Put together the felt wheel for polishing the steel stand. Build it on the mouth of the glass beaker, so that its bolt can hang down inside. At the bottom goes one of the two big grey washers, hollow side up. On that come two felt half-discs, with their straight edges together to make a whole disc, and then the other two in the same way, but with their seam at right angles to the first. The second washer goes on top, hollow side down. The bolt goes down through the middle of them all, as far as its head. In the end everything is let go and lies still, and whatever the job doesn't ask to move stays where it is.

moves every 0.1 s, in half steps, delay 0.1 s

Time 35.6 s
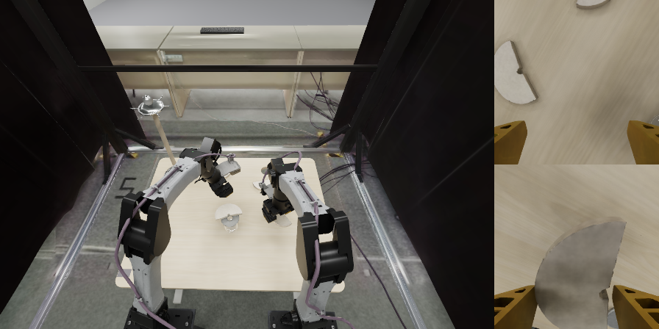C550 R526684343501600497585501552055 L475679378529591528555508417075

R444442494511440502490 L486518560503478485500
R444444494509440504490 L487520562503478485500
R444448494509438504490 L487520559502480487500
R442452493509438504490 L487522559502480487500
R441458491509438504490 L486520560505480486500
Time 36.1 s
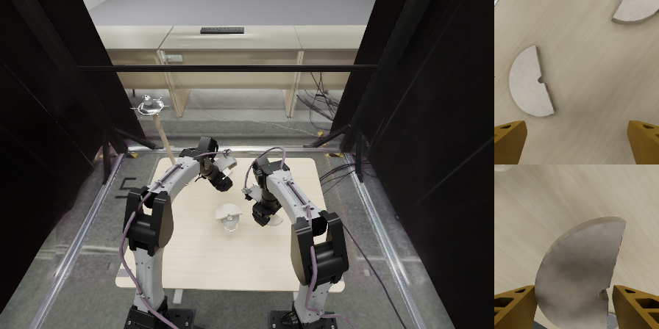C550 R516679340502600497562502579055 L473684388532589534565506424075

R442460490509440504490 L485520562505480486500
R443464488507440504490 L485522562503480485500
R443466488507440504490 L485524562503480485500
R440470489507440504490 L484526559503480485500
R440476486505438503490 L484528559503480485500
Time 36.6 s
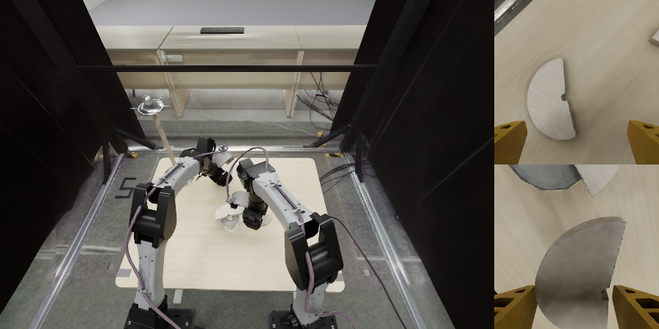C550 R505677337501600498530501595055 L471689398534585541573504432075

R441480484503438502490 L485528555502482487500
R442486485502440501490 L485528550502482487500
R458488491500456500490 L487520537501488491500
R462492491500460500490 L489516531500490493500
R466492494502464501490 L490512529502492494500
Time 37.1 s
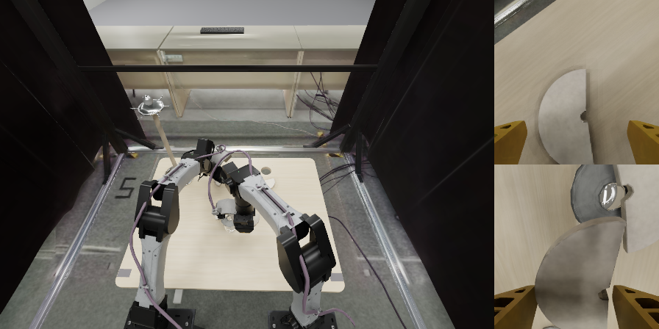C550 R496677334501600498500502600055 L470694405534583545579501438075

R464492493502464501490 L490510529504492493500
R467490495501470503490 L489512524502494494500
R472494498502474504490 L488514518501494496500
R477496499502478504490 L488518514
R478500497502480501490 L488520514
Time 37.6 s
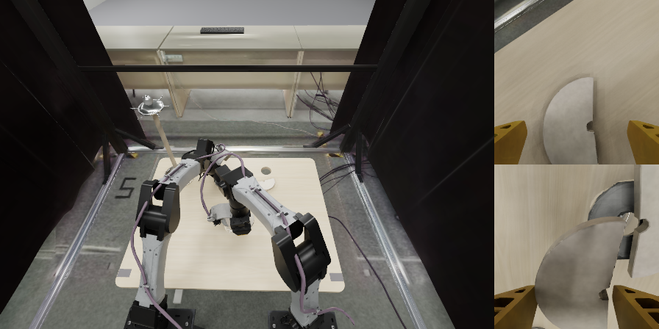C550 R493678333502600498485503599055 L470694407535581548580501440075

R476504496502482501490 L488524511
R478506497502482501490 L489526509
R483504496502486501490 L487524508
R489502495500488500490 L487520508
R492500494500492500490 L487520508
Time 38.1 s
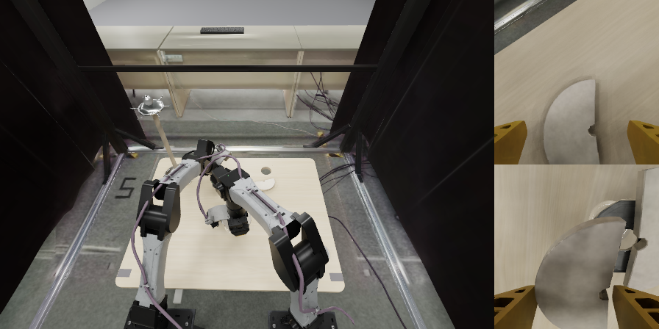C550 R490679333501600499480501598055 L470695408535581548580501440075

R493500493500492500490 L487520508
R493500493500492500490 L487520508
R493500493498492499490 L490516508
R493500496499494502490 L496504507
R497500498 L503490507
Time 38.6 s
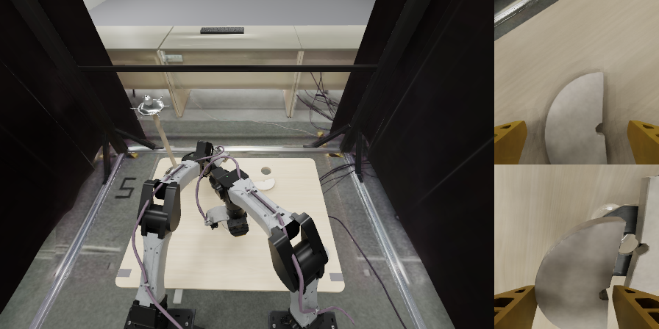C550 R490679333501600499477502597055 L468699408534582547581499442075

L504486508
L504488505
L502494501
hold
hold
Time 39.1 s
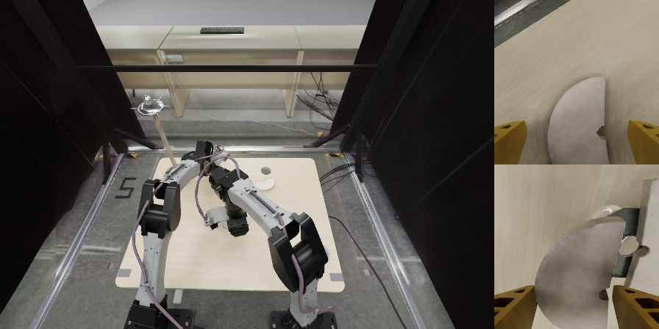C550 R490679333501600499476502597055 L468698409535581547581500442075

R489504505 L499512497
R482506509 L497524493500498500500
R481506511 L495528489
R474502517 L495542479492498502500
R471496521 L495542482492498502500
R471494521505500503490 L495544482492498502500
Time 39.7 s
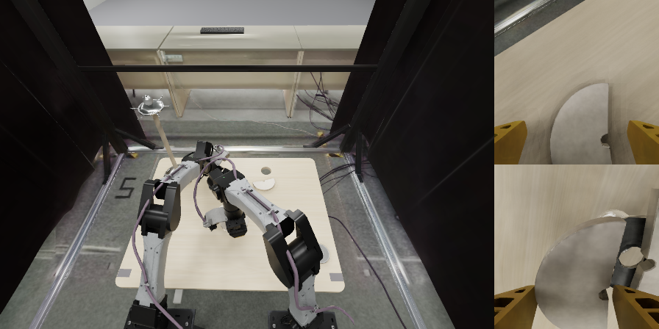C550 R488682333503600497475504597055 L469698410535579550581501442075

R479494517 L495542482492498502500
R486496514 L495546479491498503500
R488498514505504503490 L495550479491500503500
R489496512505504503490 L495550479491500503500
R492500509 L495546479491500503500
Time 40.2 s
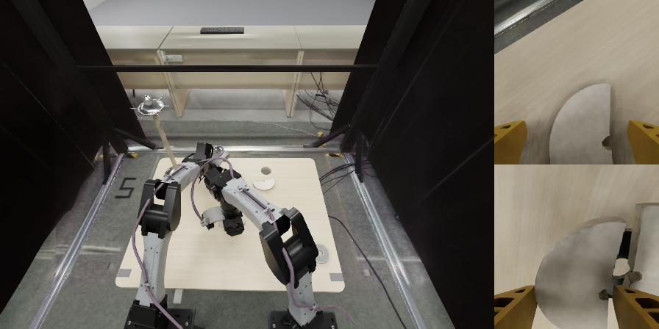C550 R486683334502600498474503596055 L469700410535578551582501442075

R494502508 L493540481491500503500
R493502510 L495536482491500503500
R494504508 L495534482491500503500
R494502508 L495534482492500502500
R494498508 L496530485492500502500
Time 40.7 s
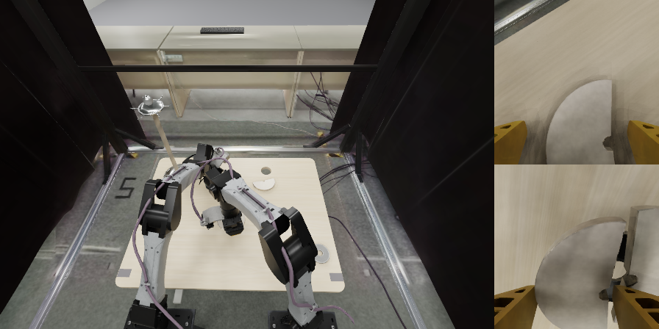C550 R485684335502600498474503596055 L468703409535579550582500442075

R494496508 L497520491
R494496508 L498508496
R494496508
R494496508
R494494508
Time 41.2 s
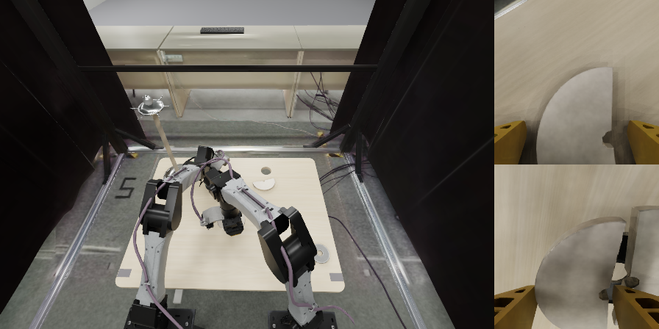C550 R485684335502600498474503597055 L468705408535581548582499442075

R497494508
R499496504
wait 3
R501500503
R502500504
R502500504
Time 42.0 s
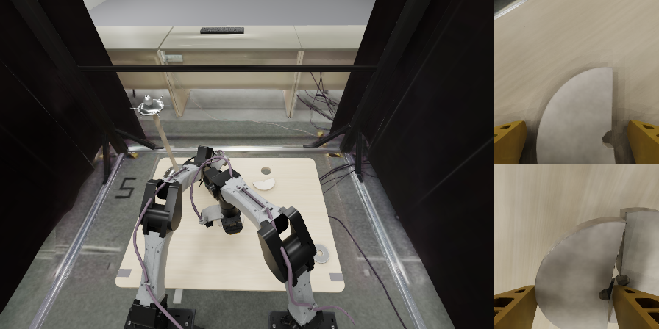C550 R484683336501600499475501597055 L468705408535581548582499442075

hold
hold
hold
R502500501500498500523 L498498499500500500460
R502500501500498500523 L498498499500500500460
R502500501500498500518 L504500498500500500460
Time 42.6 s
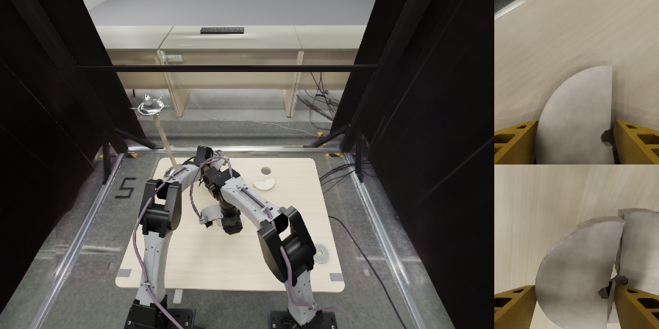C550 R484683336501600499475501597076 L467705408535581548582499443055

R500500500 L506498499502500501460
L506500499502500501460
hold
R500486500502500501500 L501486498
R500472500505500503500 L498472499504500501490
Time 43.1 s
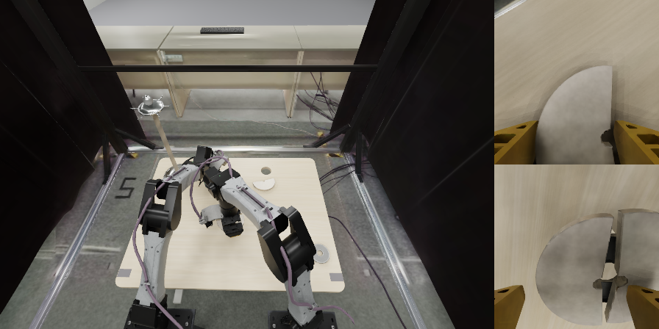C550 R484683337501600499475501597076 L467705408535581548582499443055

R500452500510500507500 L500450500507500500490
R501436498512500511500 L501428503511500498490
R519432493514510512518 L501418506513498499490
R534436489513520513518 L504410508513496499490
R558458481508534513509 L505406496510488499490
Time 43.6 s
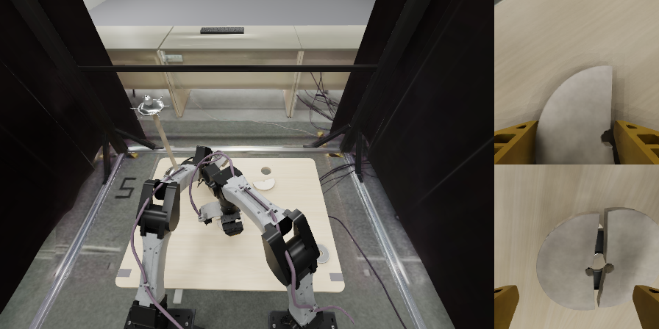C550 R485675337496600505476494597093 L467703405534583545582498443055

R577486475502546511500 L508408484506484499490
R582502471498550513500 L512410472504478498490
R579504469498552513500 L515412467504476498490
R576502467499554516500 L514414461503474499490
R571502466500554517500 L512416460503472502490
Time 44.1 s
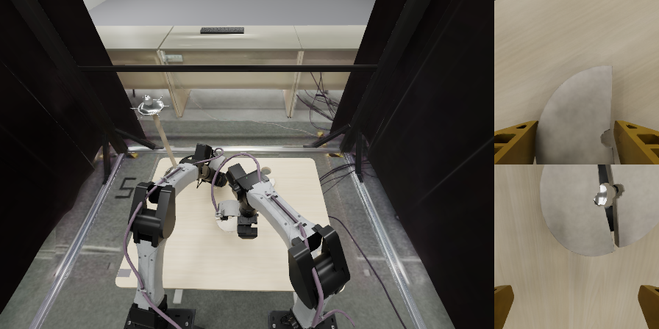C550 R501676334494599509506491599093 L467694395527586543588495454055

R571504466500554517500 L510416461504470501490
R571508466500554517500 L510416461506470502490
R570512468502552518500 L508418460506468502490
R568516466502552518500 L506420458508468503490
R568518466502552518500 L507426454511468502490
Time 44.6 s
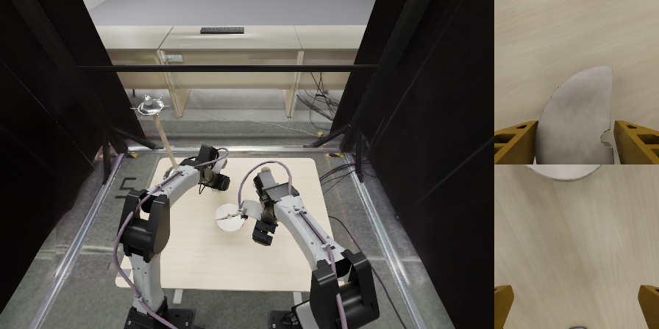C550 R518678331490598516540489591093 L468686382517590541595496469055

R566522467502552518500 L505428453511466502490
R566524467502550518500 L505434450511466502490
R564526466502550518500 L505440450513466502490
R563526468503550517500 L504448447516466501490
R561526466505550518500 L505454443518464502490
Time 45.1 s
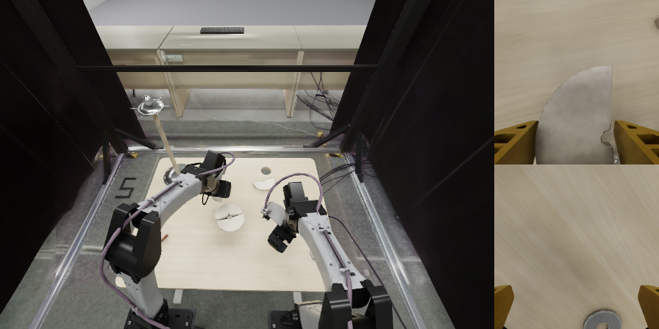C550 R534683327490597523568490572093 L470681368506590542599500486055

R560526468505550518500 L503458442518464502490
R560528468505548518500 L502460443519464503490
R561528471507548519500 L499462444521464502490
R559530470508548517500 L501464445523464501490
R559530470508546517500 L501466445524464500490
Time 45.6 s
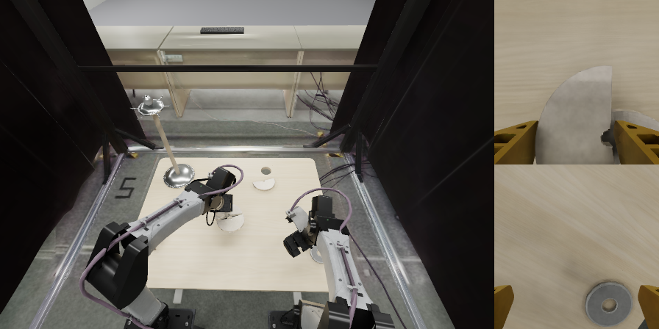C550 R550688323493595531589492544093 L471679352494589546600504504055

R553530471508544517500 L501468448527466499490
R530522477507530514500 L497468472524472497490
R521520480507526514500 L497470483524476497490
R521520483508524513500 L498472489521480497490
R522522481507526512500 L502474487520484499490
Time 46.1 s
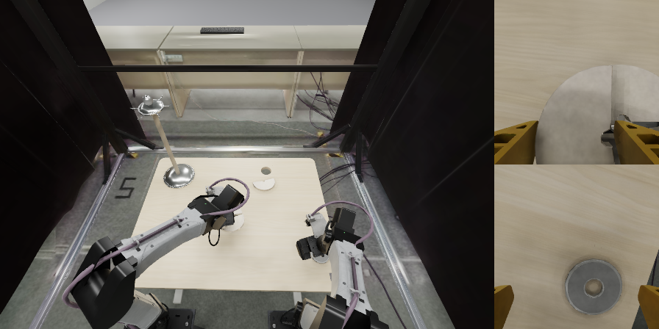C550 R560692320496593536597495524093 L471680342487586550598505517055

R515522481504522512500 L503472492519486496490
R506524484504516512500 L501474498518490498490
R501526488502514511500 L501476503517492497490
R495530487502510511500 L504478505515494496490
R493528486501510510500 L506476509515494496490
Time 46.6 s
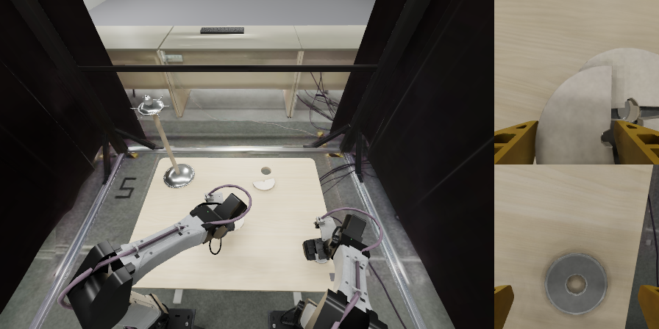C550 R566695319499592539599496512093 L470681338483584552597506523055

R493526486501510510500 L509474511515496496490
R495526487501510510500 L509474511517496497490
R493524486501508510500 L509476511517498497490
R490520486501506510500 L509474511515498496490
R486514488501504510500 L508474513512498496490
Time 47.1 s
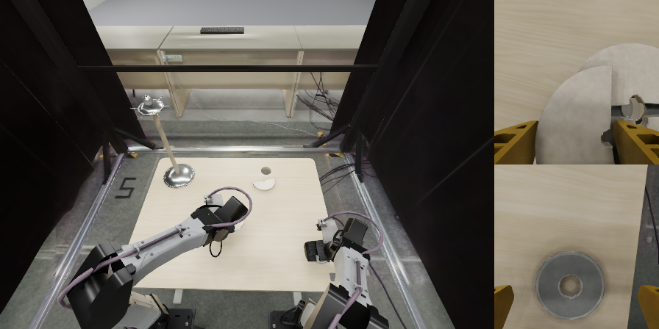C550 R568698318499592540600497509093 L470682337482583553597505524055

R485512490501504510500 L510474514512498496490
R485512490501504510500 L510472514512500496490
R487512491500504507500 L510472514512500496490
R488508492501502506500 L508474513512500496490
R493502496 L508478510509500497490
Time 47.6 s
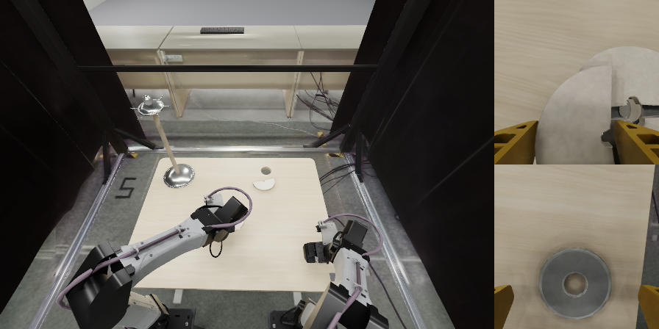C550 R566699317497592539600500508093 L471680338483582555597504525055

L504486508506500499490
R499496502 L506490506
R501496503 L506492506
L507492504
L505494503
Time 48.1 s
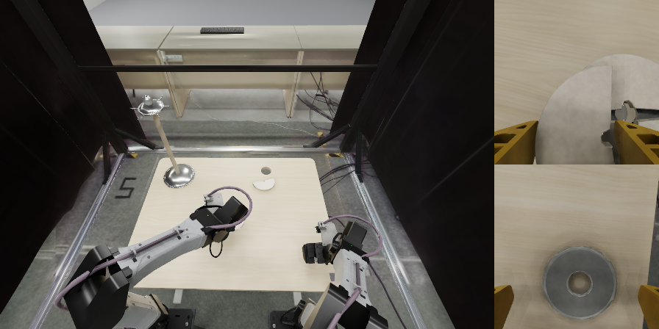C550 R566699317496592540600501507093 L471679339483580557597503525055

L503496502
hold
hold
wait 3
L506502509
L510504517500498500490
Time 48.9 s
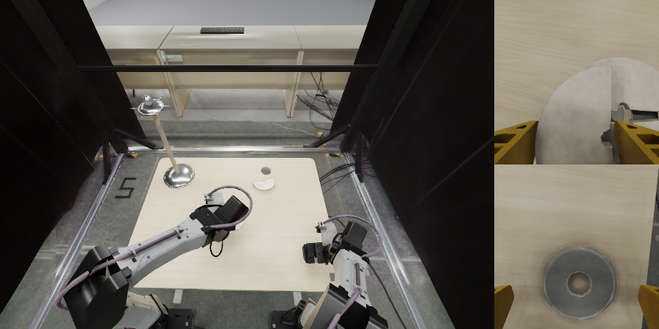C550 R566699317496591540600501507094 L471678339483580557597502525055

L513508521
L509518518
L504522515495496504490
L501524510496496502490
L497526505
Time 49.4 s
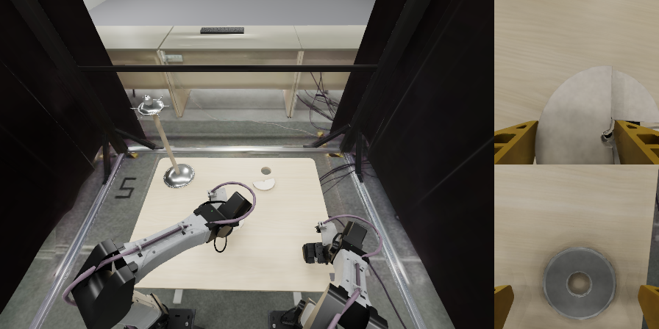C550 R566699317496591540600501507094 L474677342484580559597501525055

L493528503495498504490
L491534499494498506490
L489534498494498506490
L488532497493498507490
L486532493493498507490
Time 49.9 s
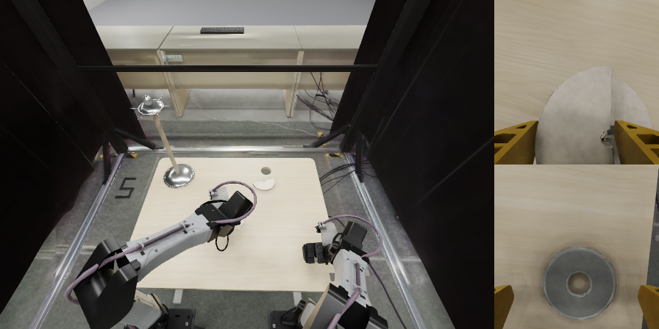C550 R566699317496591540600501507094 L476677344486579560597498525055

L486532493493498507490
L484532494493498507490
L484532494493498507490
L486530493493498507490
L488524492494498506490
L491512496
L494504498
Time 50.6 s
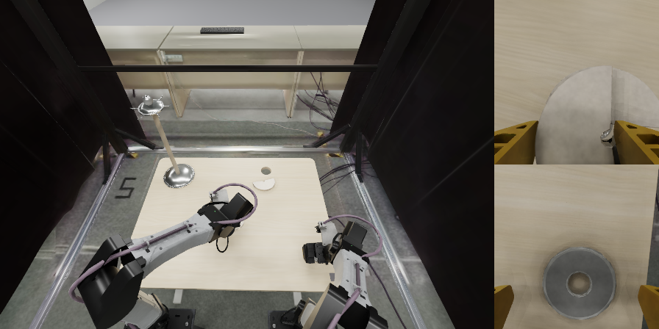C550 R566699317496591540600501507094 L475681343484580558597502525055

L496502499
hold
hold
L498500499500500500522
L498500499499500502522
L498500499499500502518
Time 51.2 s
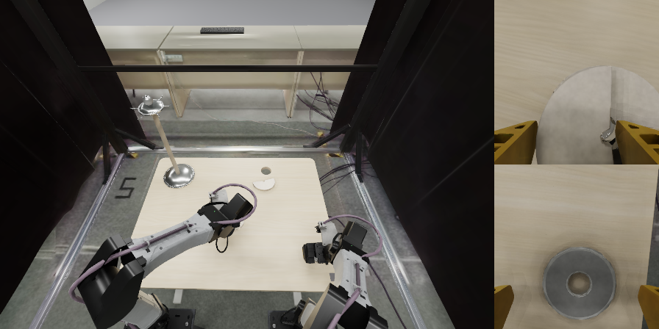C550 R566699317496591540600501507094 L474681343483580557597502526075

hold
hold
hold
L502484501502500497500
L502470501506500494500
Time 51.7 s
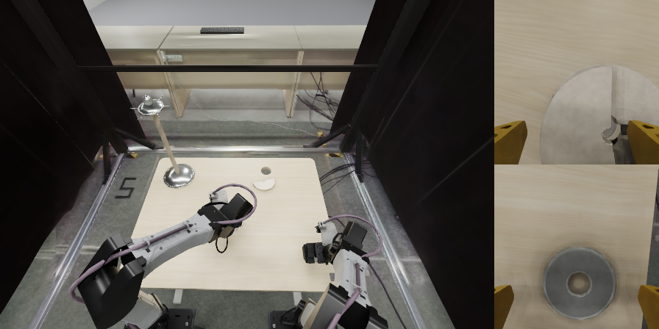C550 R566699317496591540600501507094 L474681342483580557597503526075

L502448504512500489500
L506426506517500482500
L517424518510510485500
L529436529502518489500
L549456545493534493500
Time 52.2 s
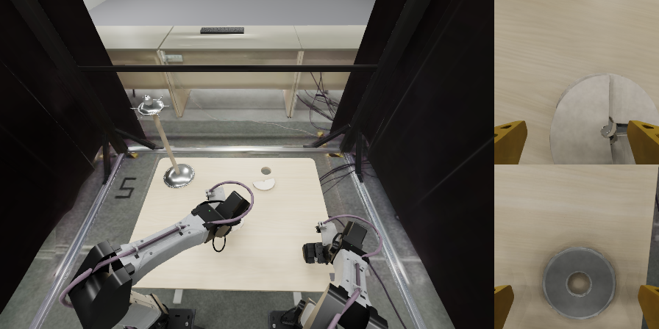C550 R566699317496591540600501507094 L473675343485579560597499526075

L564474552486546495500
L569492556481554497500
L572496554481560497500
L575492553484562494500
L579490551488564492500
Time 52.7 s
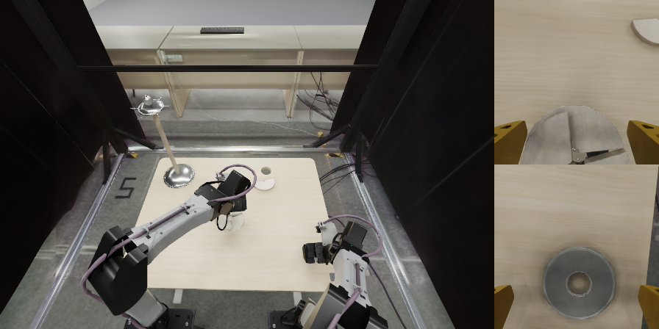C550 R566699317496591540600501507094 L483673356501585553600499501075

L579488551491566492500
L577488550492566490500
L577490550495566489500
L576492549499566487500
L575498546502568487500
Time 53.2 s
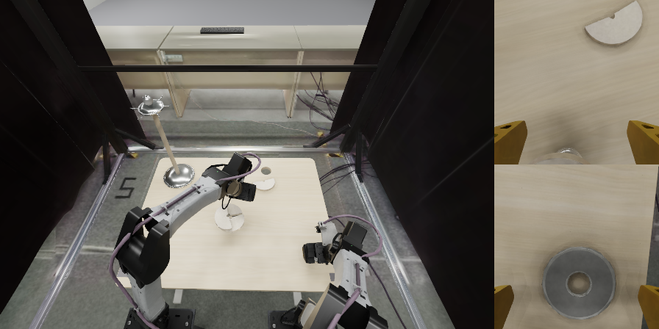C550 R566699317496591540600501507094 L493675368519588544595495468075

L574500545504568483500
L574504545507566483500
L574504545511566481500
L574506545515566478500
L572508544516566477500
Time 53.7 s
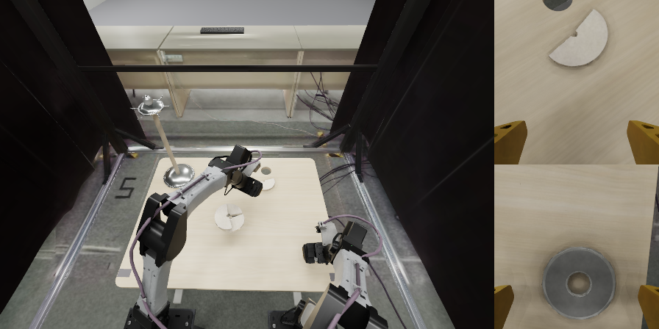C550 R566699317496591540600501507094 L503682378538586534578490438075

L571510541518564476500
L571510541521564476500
L571510538524562475500
L568508539525560473500
L552496523519546479500
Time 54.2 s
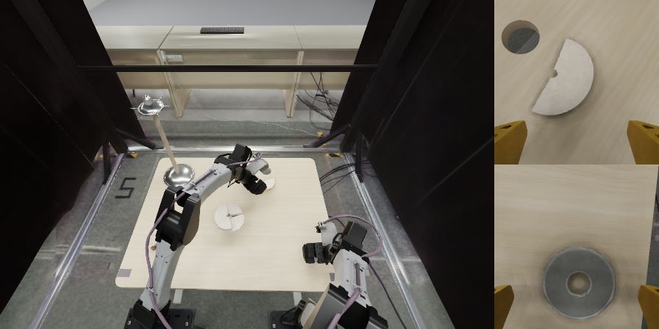C550 R566699317496591540600501507094 L512691388555579526553490416075

L547494520519542479500
L547490520520538477500
L548492522520538477500
L539496514515532481500
L532494510513526485500
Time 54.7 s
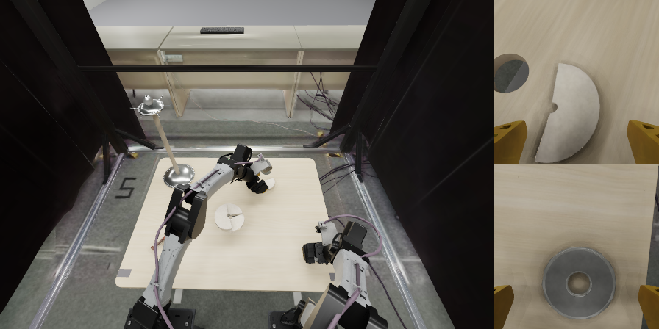C550 R566699317496591540600501507094 L517696392564574521537494407075

L530490506513522485500
L529486507513520485500
L527488506510518485500
L526492508509518487500
L526492508509516487500
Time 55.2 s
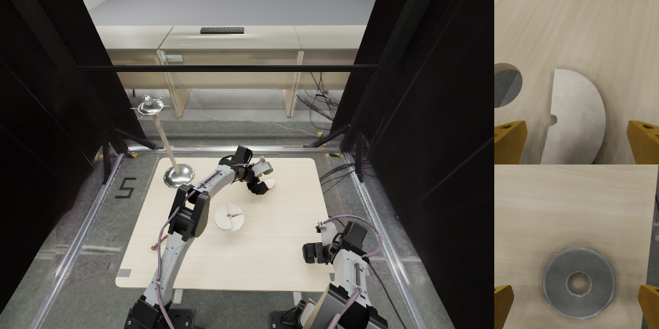C550 R566699317496591540600501507094 L519698393567572520532496405075

L523488506509516487500
L521482502507514486500
L519476503507512486500
L519474503506510487500
L519476501505510489500
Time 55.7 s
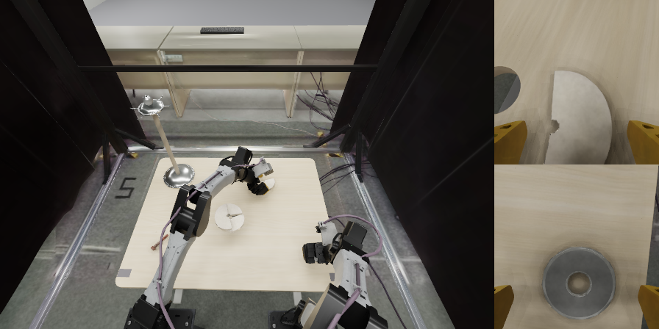C550 R566699317496591540600501507094 L519700394569570519529497404075

L519476501505510489500
L517480500504508491500
L511488498502506494500
L507496497
hold
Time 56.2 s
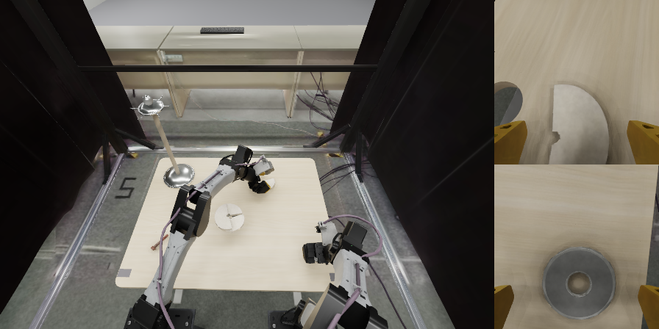C550 R566699317496591540600501507094 L522697394573566517525498403075

hold
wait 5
L497512498500502500500
L494520498500504500500
L492524497
L492528497
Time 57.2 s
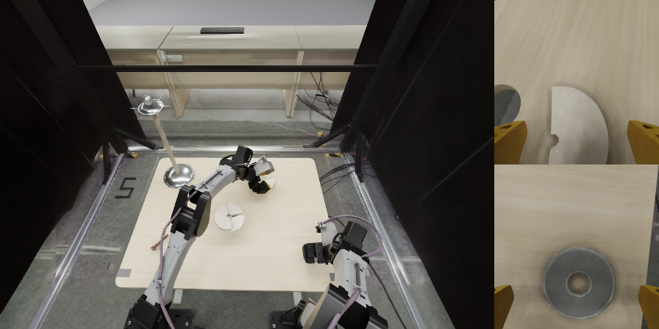C550 R566699317496591540600501507094 L522698394573566517524498403075

L492528497
L491530496
L488538492
L488544489493502503500
L488540489493502503500
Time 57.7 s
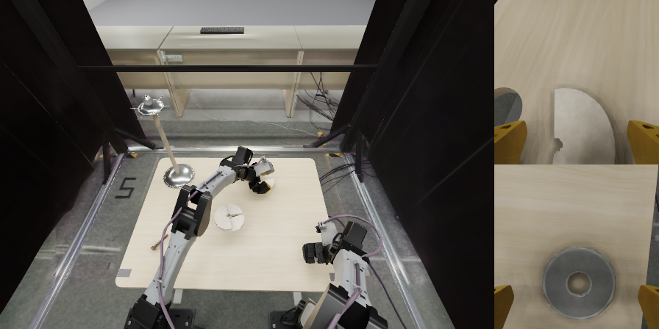C550 R566699317496591540600501507094 L522699395574565517523501403075

L490534491493500503500
L490524491
L490522491
L490522491
L490520493
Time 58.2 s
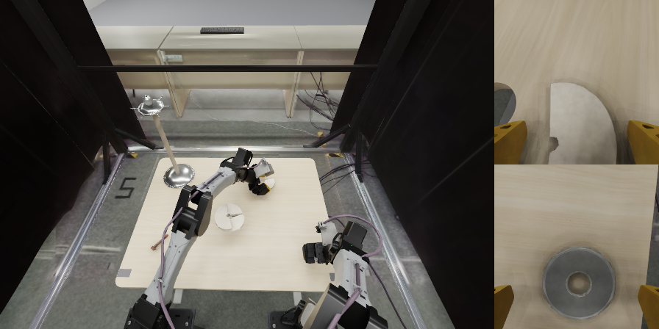C550 R566699317496591540600501507094 L522702394573566516522500402075

L492512494
L494504498
L497502498
hold
hold
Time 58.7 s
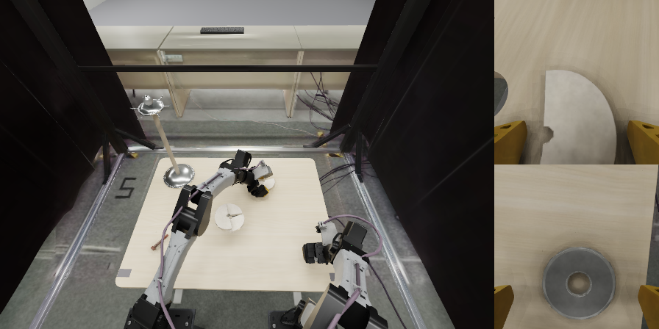C550 R566699317496591540600501507094 L521704394573567516523498403075

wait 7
L500496500500500500460
L500496500500500500460
L500496500500500500460
L500498500500500500460
L500498500500500500460
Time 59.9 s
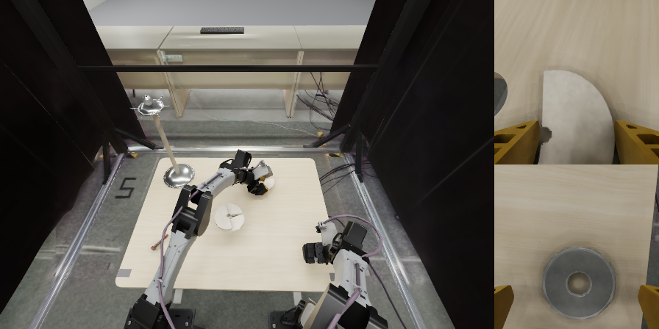C550 R566699317496591540600501507094 L521704394573567515522498403055

L500484500503500499490
L502470501
L502448501507500497490
L502426501511500495490
L498414499506494499490
L496406495501488503490
L492410487496476509490
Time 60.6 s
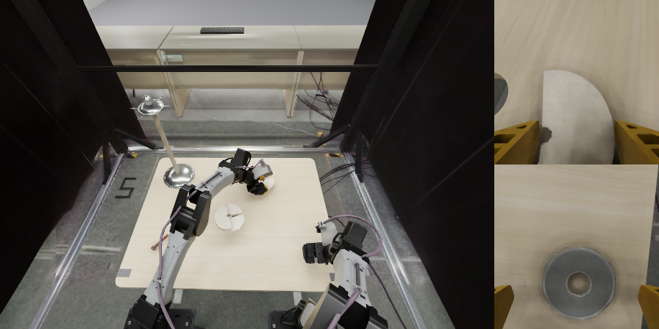C550 R566699317496591540600501507094 L520699392572568514524495403055

L488420482493466514490
L483432474488458518490
L488440468487456520490
L487444465487454520490
L484444467489452519490
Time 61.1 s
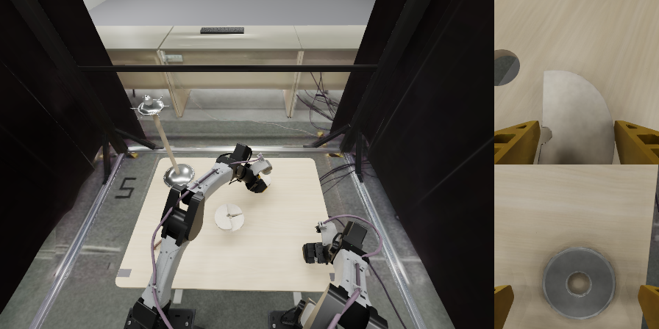C550 R566699317496591540600501507094 L515690385560578521545489411055

L480442469492448519490
L477440470495446518490
L478440468498444518490
L476440467500444517490
L474442468503444517490
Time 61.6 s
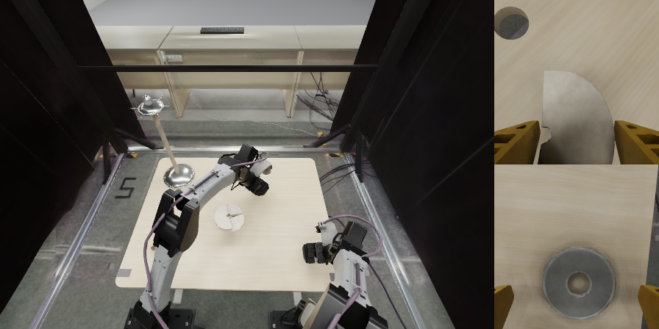C550 R566699317496591540600501507094 L511683377542586528570489430055

L471444468506442516490
L469446467510440514490
L467450466513440513490
L465454462515440513490
L462456463519440511490
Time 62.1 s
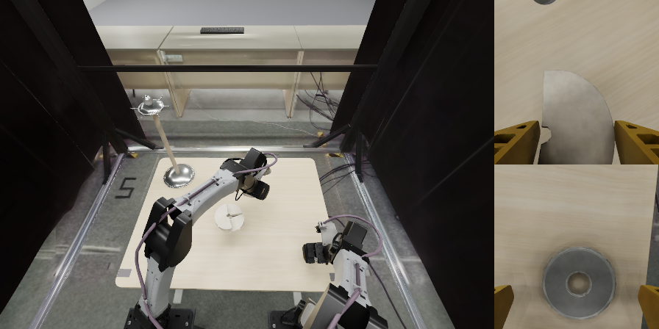C550 R566699317496591540600501507094 L507677368522590538589497455055

L461460462524440511490
L461462462528440509490
L459464460532440507490
L458466462535442505490
L459466465540442501490
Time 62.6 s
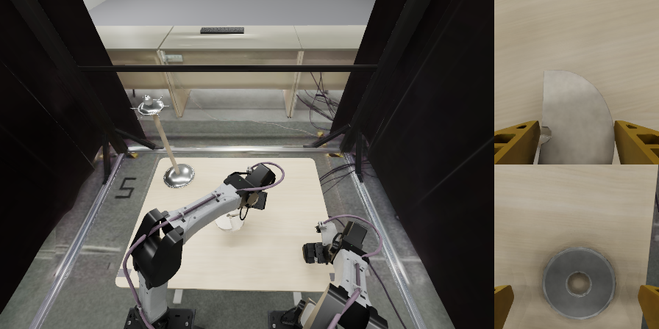C550 R566699317496591540600501507094 L501675356502587550599507485055

L459466468542444499490
L469466482536458497490
L473468487537464496490
L475470488537468496490
L473472482533470498490
